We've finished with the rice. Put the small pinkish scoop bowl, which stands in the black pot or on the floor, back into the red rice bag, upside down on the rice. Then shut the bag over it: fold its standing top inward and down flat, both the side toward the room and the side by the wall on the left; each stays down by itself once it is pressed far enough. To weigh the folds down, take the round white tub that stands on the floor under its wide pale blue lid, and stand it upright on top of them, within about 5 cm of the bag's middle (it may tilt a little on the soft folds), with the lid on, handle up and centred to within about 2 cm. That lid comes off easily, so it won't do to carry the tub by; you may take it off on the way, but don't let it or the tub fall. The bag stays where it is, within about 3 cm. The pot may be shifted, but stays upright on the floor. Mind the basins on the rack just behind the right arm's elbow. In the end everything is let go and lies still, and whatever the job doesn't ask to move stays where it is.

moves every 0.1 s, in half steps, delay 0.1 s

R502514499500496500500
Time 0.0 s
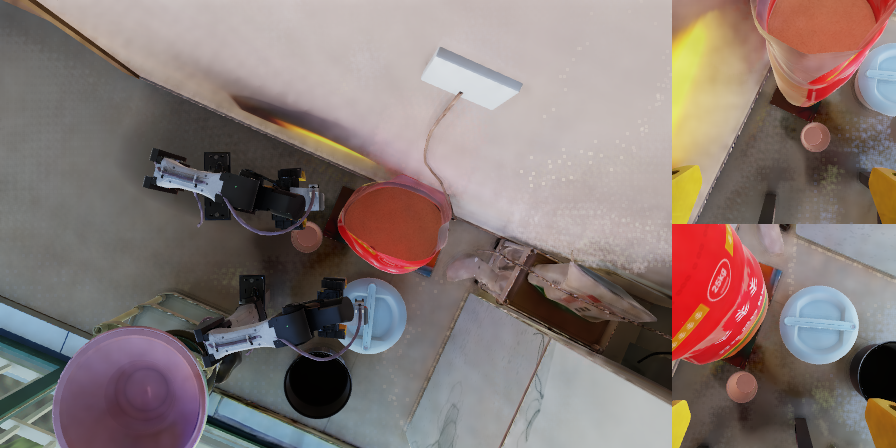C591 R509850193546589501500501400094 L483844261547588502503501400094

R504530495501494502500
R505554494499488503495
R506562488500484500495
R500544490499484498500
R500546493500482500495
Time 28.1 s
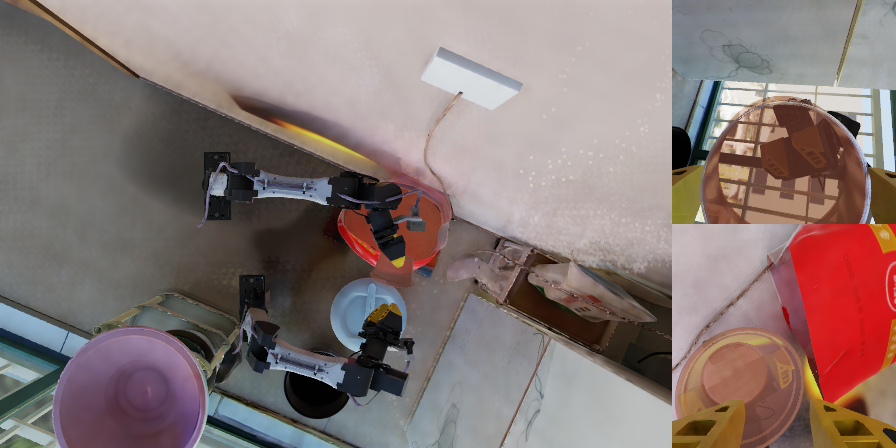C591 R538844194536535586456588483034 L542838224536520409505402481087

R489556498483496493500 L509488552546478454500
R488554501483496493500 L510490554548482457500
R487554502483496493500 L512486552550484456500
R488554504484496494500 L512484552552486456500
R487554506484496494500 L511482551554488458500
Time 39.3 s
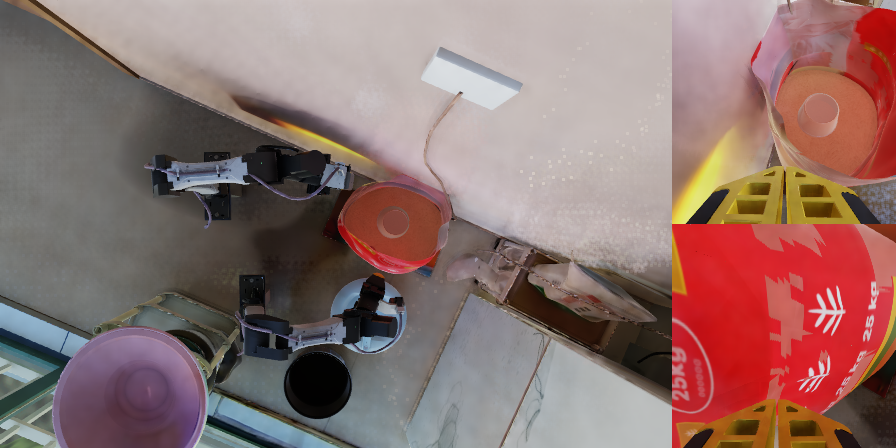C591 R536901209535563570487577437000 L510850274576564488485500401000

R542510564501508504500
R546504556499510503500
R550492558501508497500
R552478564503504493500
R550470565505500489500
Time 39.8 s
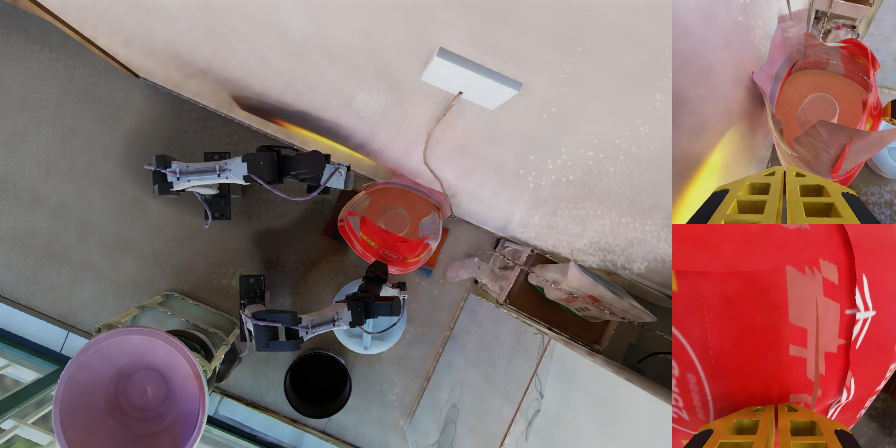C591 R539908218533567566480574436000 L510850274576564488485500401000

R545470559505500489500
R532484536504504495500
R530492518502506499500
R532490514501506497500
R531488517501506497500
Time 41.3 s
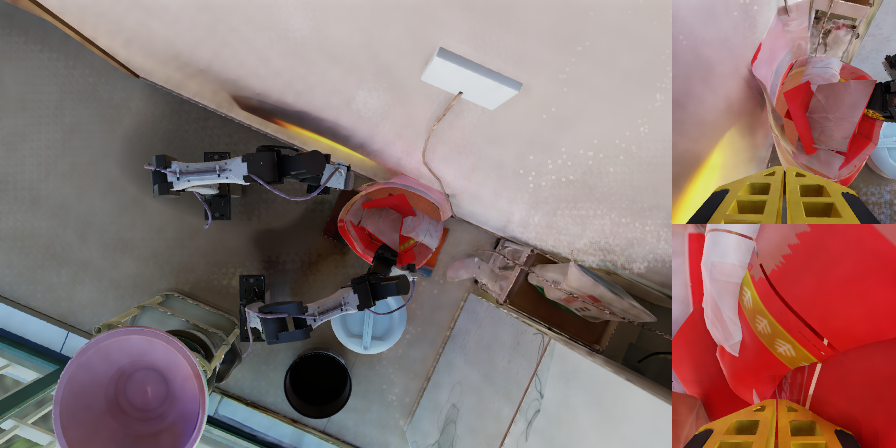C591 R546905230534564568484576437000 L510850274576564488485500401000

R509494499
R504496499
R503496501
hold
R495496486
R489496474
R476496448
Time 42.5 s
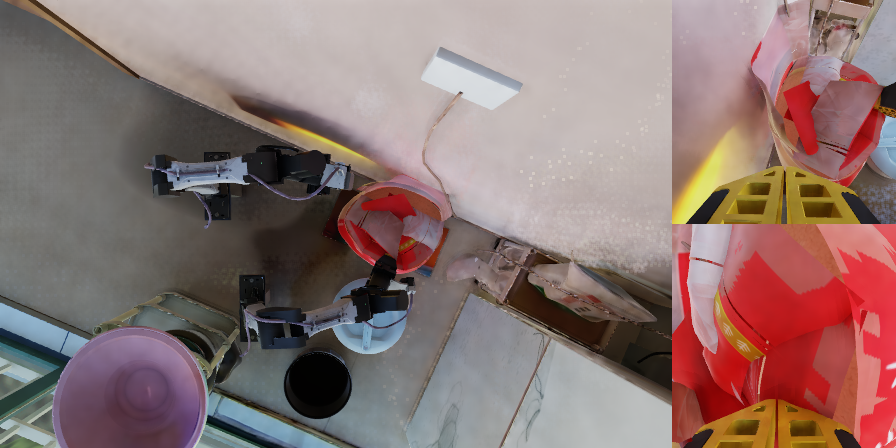C591 R544905219535565567481575437000 L510850274576564488485500401000

R461480440503496493500
R458478444503494493500
R451478439502492496500
R447478420502494496500
R463478443502494492500
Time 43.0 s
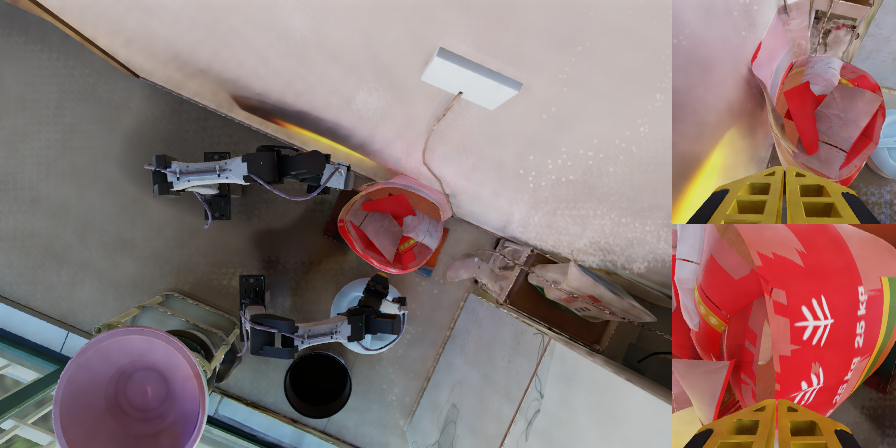C591 R538903205535566567478575437000 L510850274576564488485500401000

R473482468498502501514
R475488481494510516507
R480488478489520527505
R497482471485528527500
R503484466481534528505
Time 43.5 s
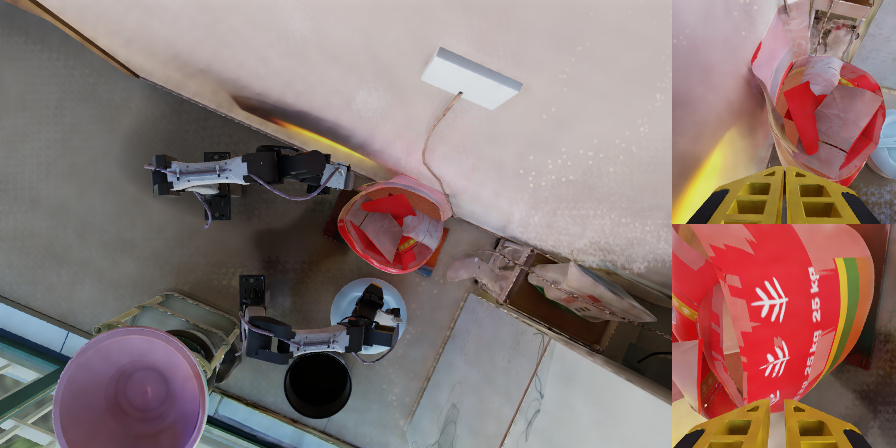C591 R534903198530573561464568436008 L510850274576564488485500401000

R499492467479536529500
R496502469478536532506
R494506467477538533505
R495512465474538533507
R494520463472540534505
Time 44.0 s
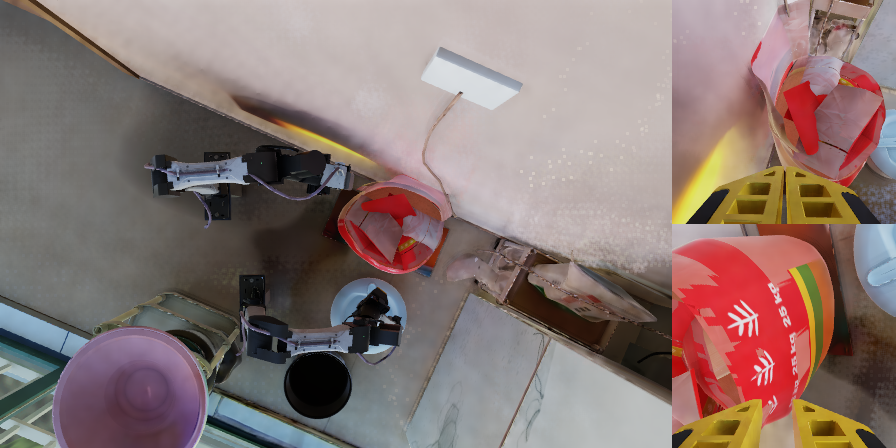C591 R534902193526585546442552437016 L510850274576564488485500401000

R491524462472540534506
R493524461471542532500
R493522461469542529506
R491522460467542526505
R490524458465542524507
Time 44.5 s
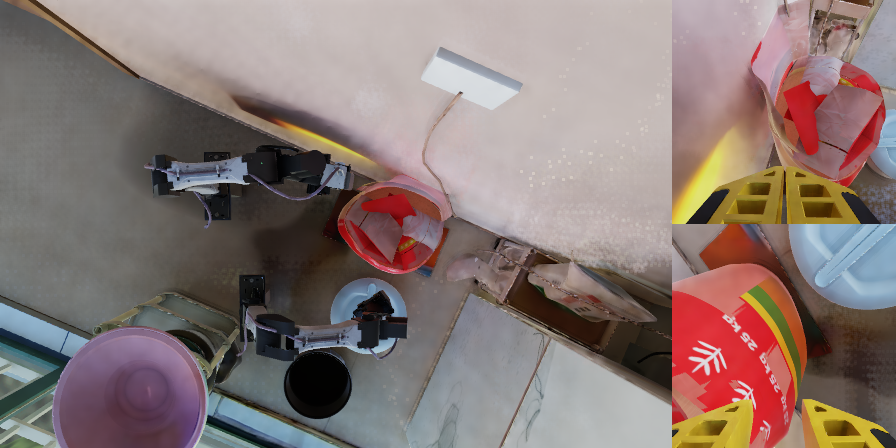C591 R534905189516595527420528447026 L510850274576564488485500401000

R491526455464544522505
R491528455462544522507
R489528456460544520505
R489528456458542517507
R490528454456542514505
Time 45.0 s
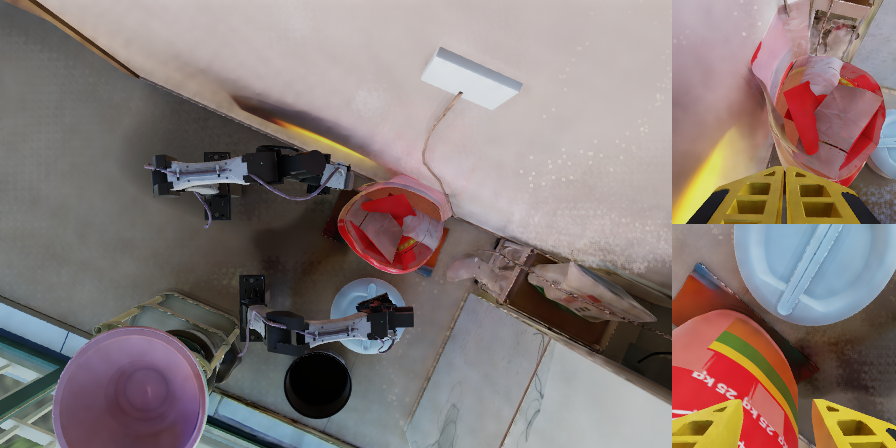C591 R534910183506600501406506466039 L510850274576564488485500401000

R487530450454542510507
R487532450452542509505
R488532448450540505507
R489532449448538502505
R489530449450536498507
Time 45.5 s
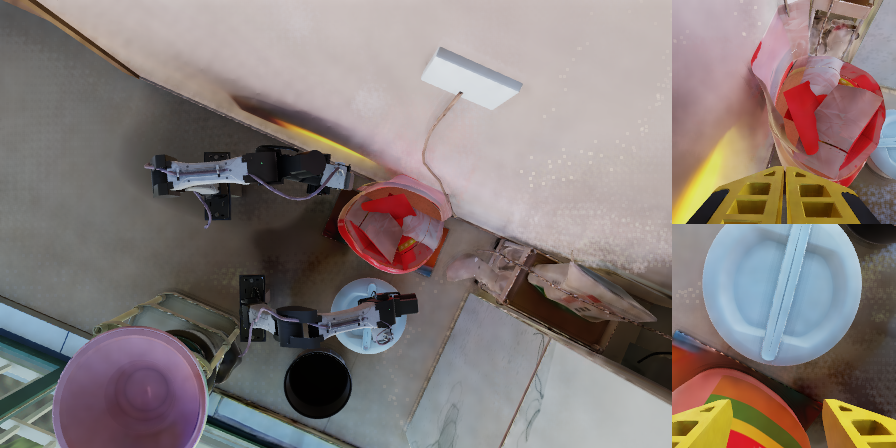C591 R533917178499597478401495486049 L510850274576564488485500401000

R490524454454530497505
R489518456459526497500
R490514461463520496506
R492512467471516496506
R493510469473514497500
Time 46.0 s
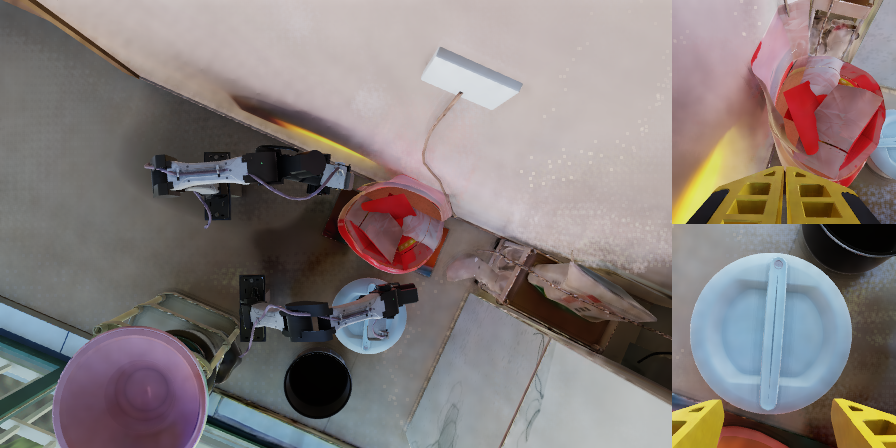C591 R532923173494590457400495503058 L510850274576564488485500401000

R491512470473512497500
R491514472474512498500
R488512476477510499500
R488506479483506500500
R489500481486504500500
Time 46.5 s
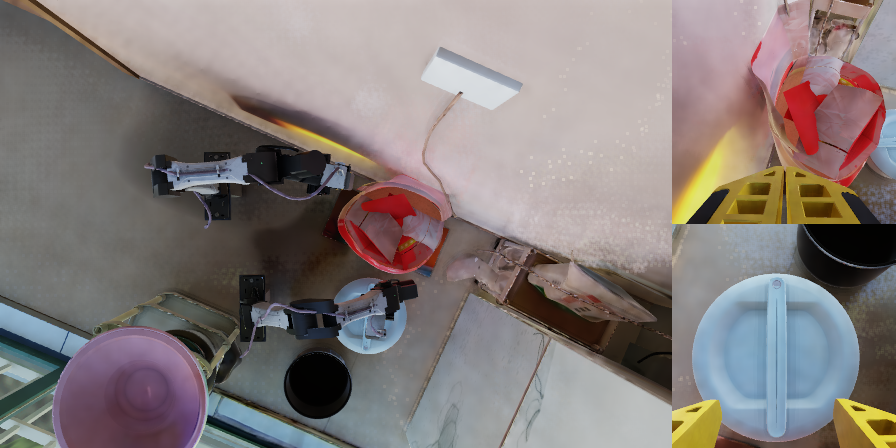C591 R532926171493585448401499510059 L510850274576564488485500401000

R489498484488502501500
R487500485490502502500
R485500486491500504500
R485500486492500506500
R485502489493500505500
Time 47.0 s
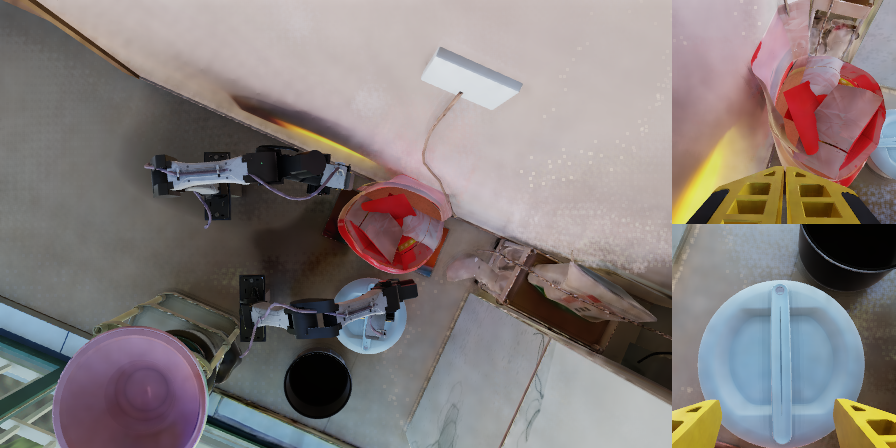C591 R533925170494584446401500511059 L510850274576564488485500401000

R489504491
R489504495
R495502496
hold
hold
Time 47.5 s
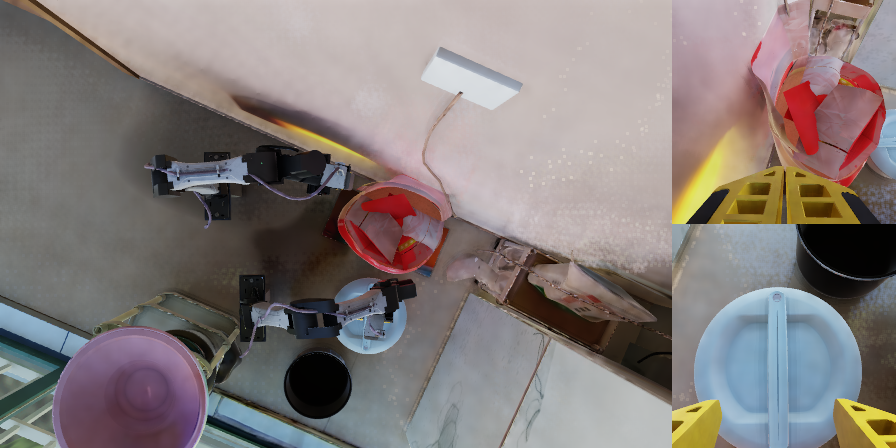C591 R532925169493582444401499511059 L510850274576564488485500401000

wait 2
R501514497
R501526494
R500548490
R500566486
R498578480
R496582473500500507500
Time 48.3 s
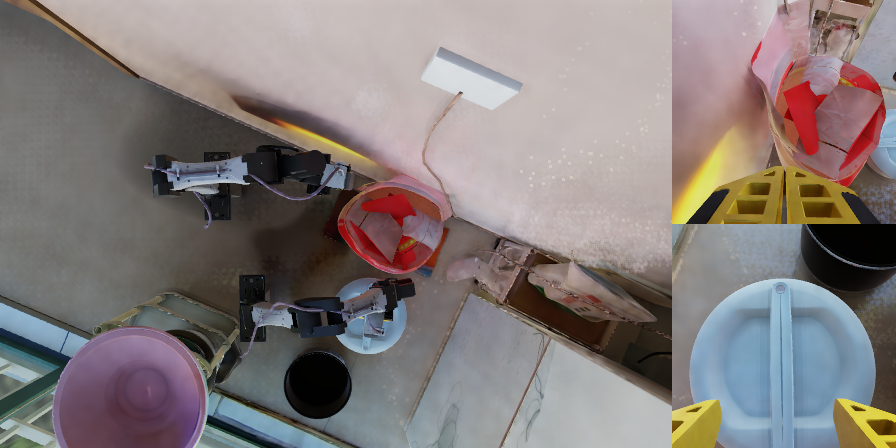C591 R533934169495583444401502511059 L510850274576564488485500401000

R496572473500498507500
R497572478499498506500
R499574481
R499574484499498506500
R494552485500498507500
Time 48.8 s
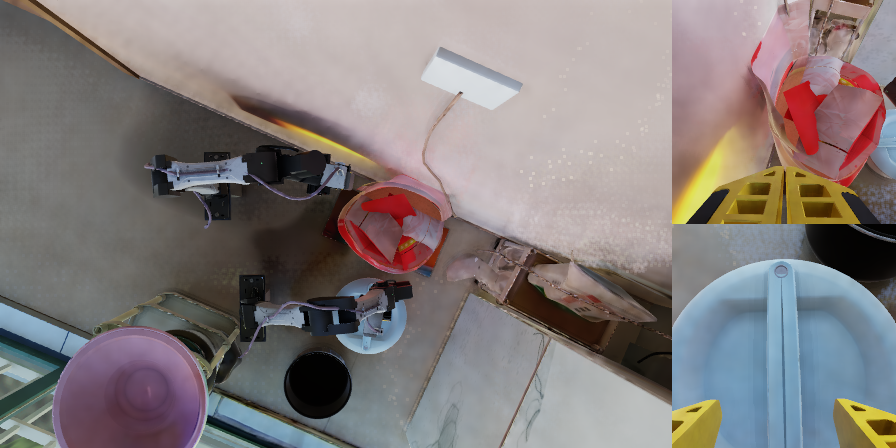C591 R533951166494582444401501512059 L510850274576564488485500401000

R498542487
R506534491
R504536492
R504532492
R510524493
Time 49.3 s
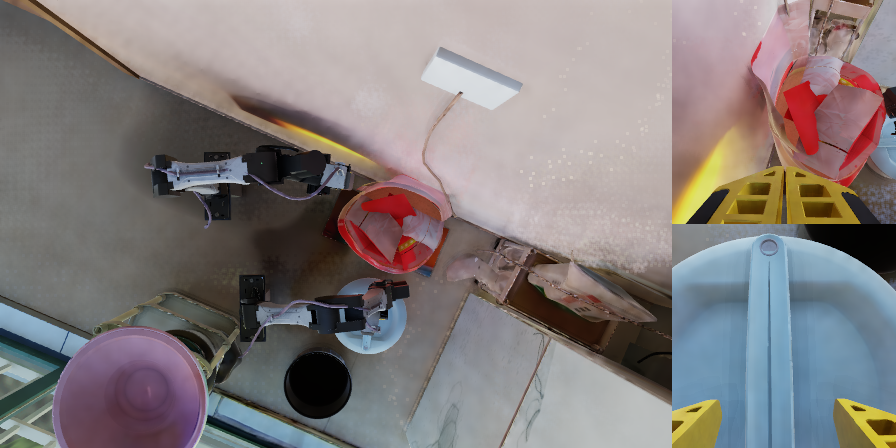C591 R531961165492582444401498511059 L510850274576564488485500401000

R513518494
R515516494
R518514495
R520512494
R520512494
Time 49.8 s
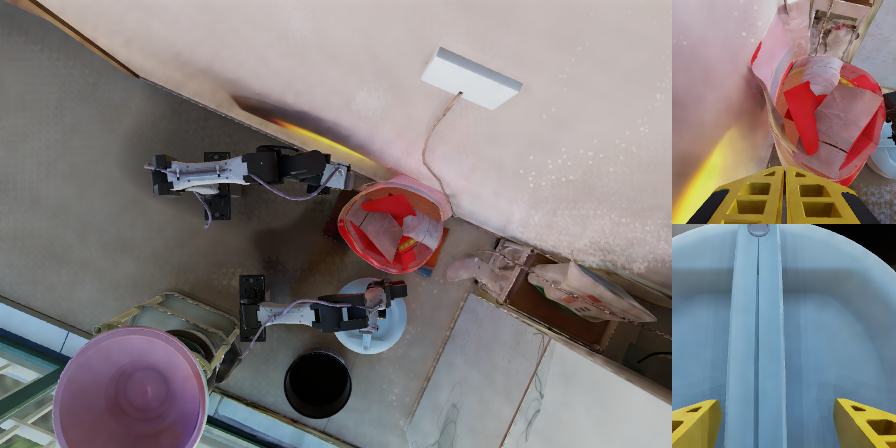C591 R530965165491582443401497511059 L510850274576564488485500401000

R520506494
R518502495
R518498495
R520496494
R520496494
R520496494
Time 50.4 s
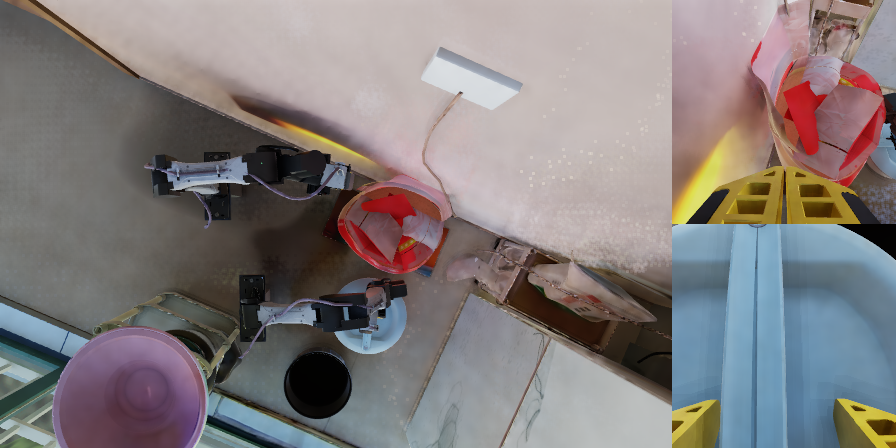C591 R530967165491582444401497511059 L510850274576564488485500401000

R514498495
R508500497
hold
hold
hold
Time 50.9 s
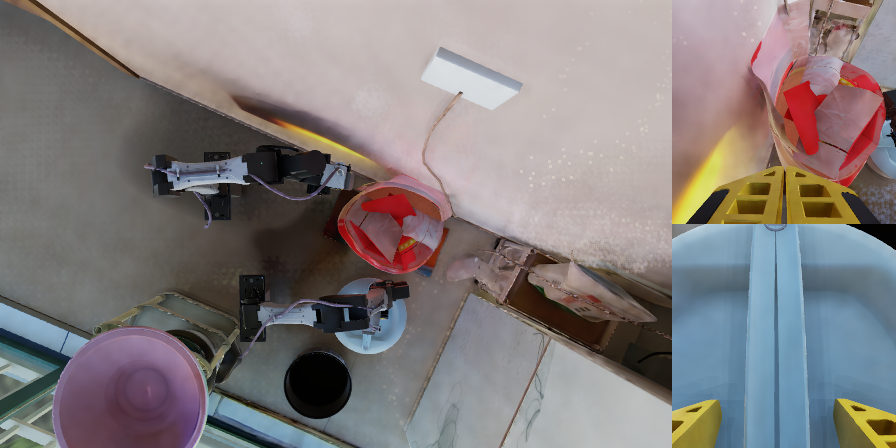C591 R532967164493582444401498511059 L510850274576564488485500401000

hold
R500500500500500500460
R500500500500500500460
R498500501500500500462
R500500500500500500475
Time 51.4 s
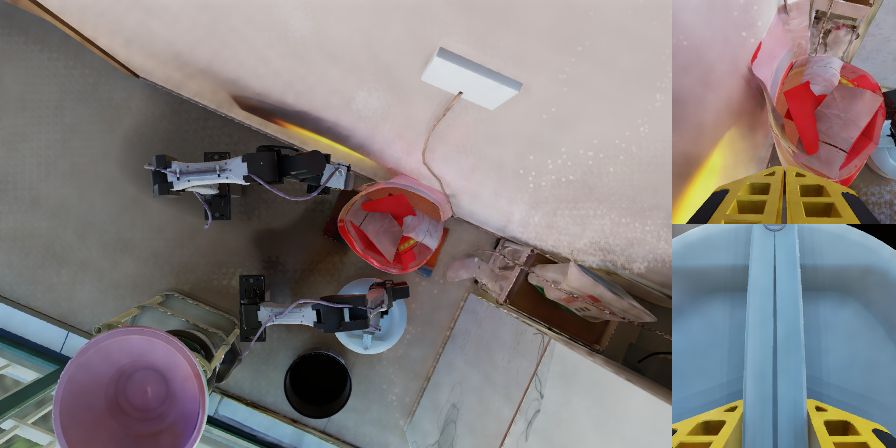C591 R532967164492582444401498511026 L510850274576564488485500401000

R498500501500500500475
R500500500500500500475
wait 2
R500492500
R500486500
R500478500
R503472501
R503472501
R503472501
R503472501
R503472501
R503472501
R503472501
R503474501
R509476499
R513480498498500494490
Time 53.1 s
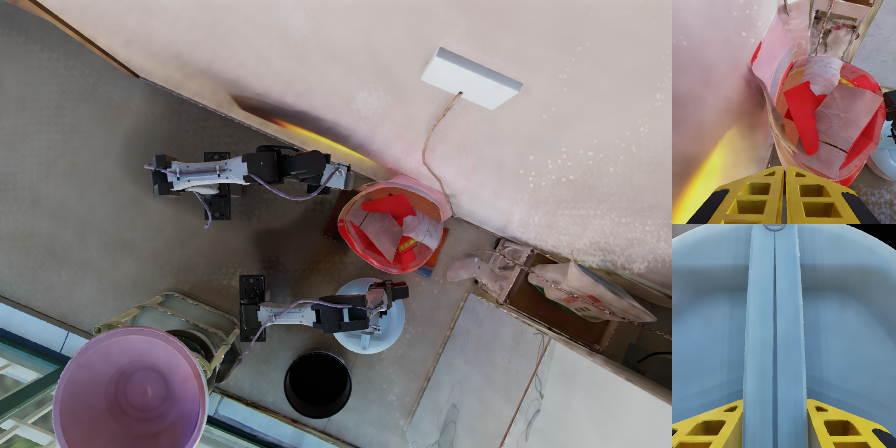C591 R531966164491583445401496511026 L510850274576564488485500401000

R513484498498500494490
R508492497
R502496496
hold
hold
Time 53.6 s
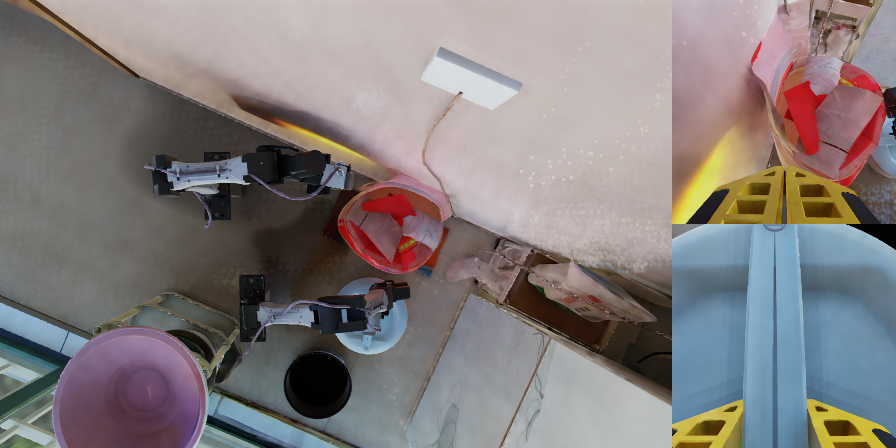C591 R532963164493583445401498511026 L510850274576564488485500401000

hold
L499512506
L498526511
L494554519
L489570522
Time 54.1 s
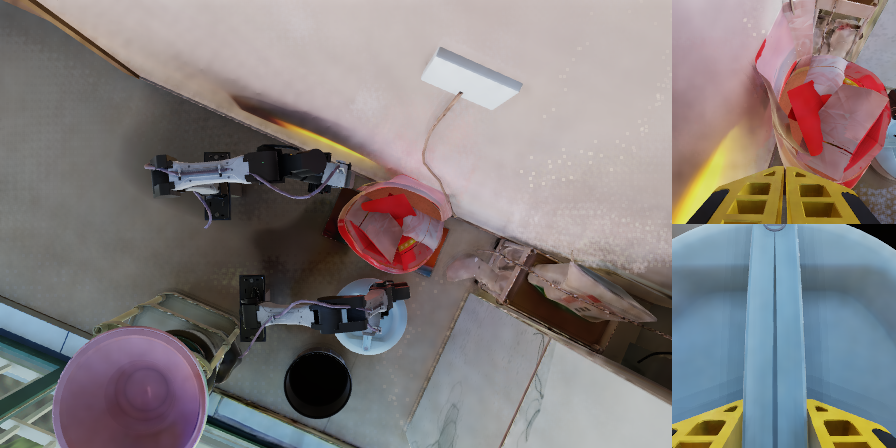C591 R532963164493583444401498511026 L511853276576564490487500401000

L486550512
L488544508501506497500
L493544507500508493500
L492564513501508497500
L489544505500508500500
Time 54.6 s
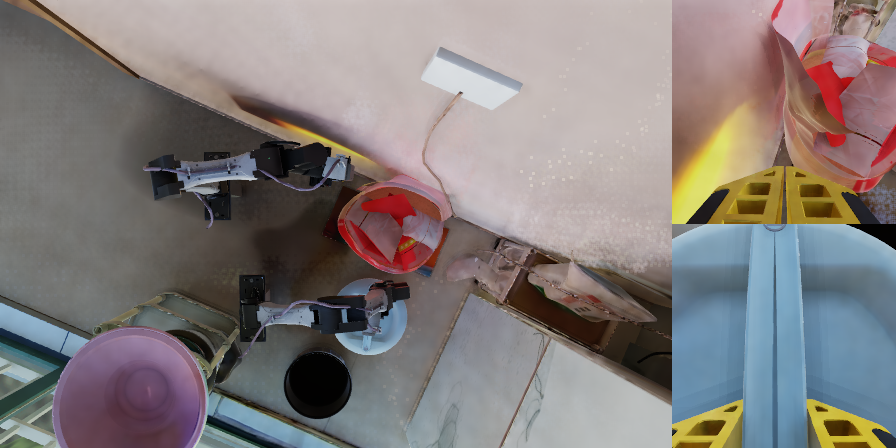C591 R532963164493583444401498511026 L511867281576564491489500401000

L501546497499508498500
L515556494498508497500
L518582497498506501500
L508574497497506507500
L513570494499506506500
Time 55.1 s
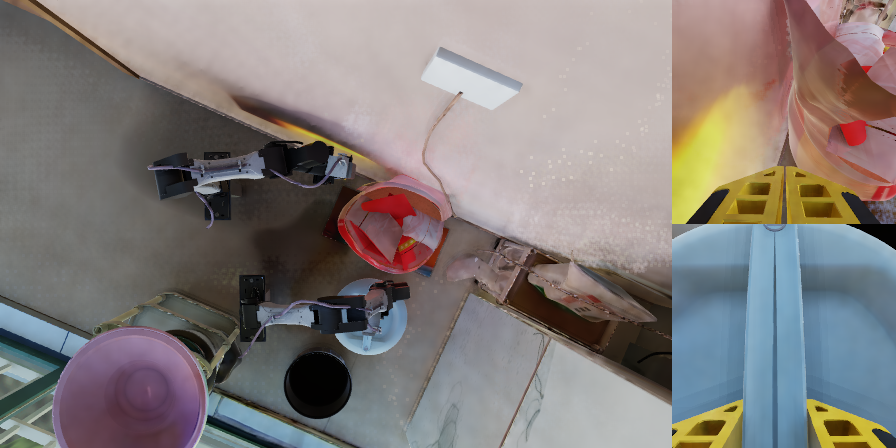C591 R532963164493583444401499511026 L513879283577563491488500401000

L525564490
L530578487499506503500
R497506502 L517570486497504507500
R493512505 L523562477497504507500
R493512505 L534558469
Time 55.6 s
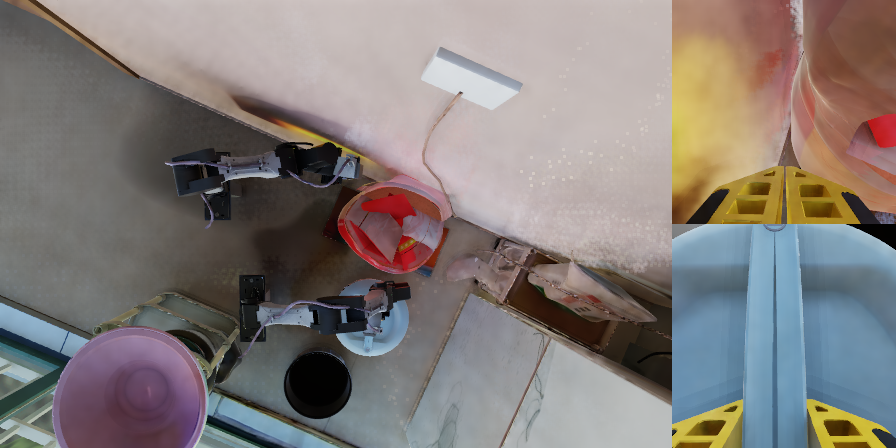C591 R533962163494582443401500511026 L519893283577563490487500401000

R493512505 L537558469
R493512505 L538544464
R493512505 L545520459
R493512505 L555500450
R492510503 L561490448500500493500
